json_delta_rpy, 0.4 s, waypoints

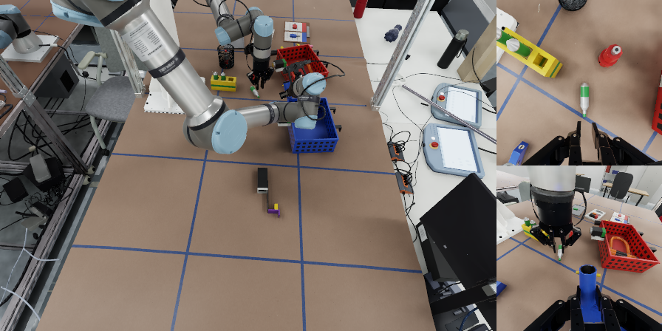R 545 -95 134, -18 67 -72, 90 41 15, 29. L 411 5 77, -1 0 -100, 87 49 -1, 24. Camera 416 -1124 1014, -3 58 -82, 100 6 1

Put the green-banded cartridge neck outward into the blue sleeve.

{"right": {"position": {"x": -0.3, "y": 0.2, "z": -0.2}, "grip": 0.00}, "left": {"position": {"x": -0.5, "y": -1.9, "z": -62.8}, "rotation": {"roll": 0.1, "pitch": -0.3, "yaw": 0.3}, "grip": 0.40}}
